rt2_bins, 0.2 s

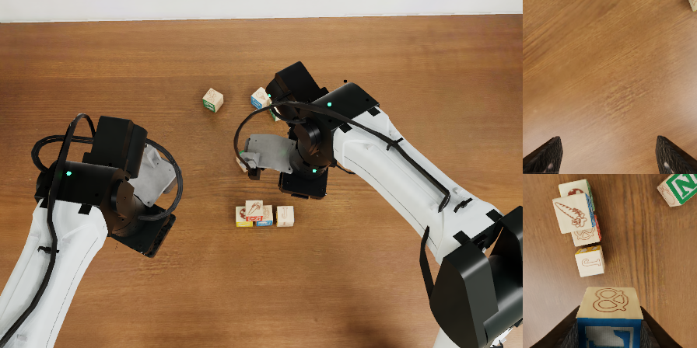R 324 -39 134, 6 14 -99, 98 -18 3, 30. L 249 200 145, 14 -4 -99, -49 -87 -3, 66. Camera 18 45 888, 39 -4 -92, -3 -100 3

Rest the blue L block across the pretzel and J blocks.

0 124 133 119 126 131 143 205 127 134 121 128 134 140 87
